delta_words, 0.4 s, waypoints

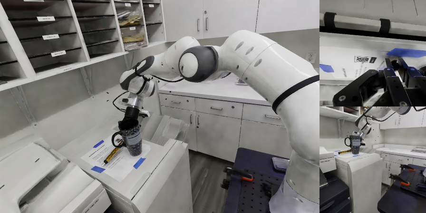R -242 495 657, -29 69 -67, 92 0 -39, 17. Camera 510, -6 45 89, 99 13 0

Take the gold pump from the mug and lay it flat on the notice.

R left 1 near 1 tipaway 0 open 27
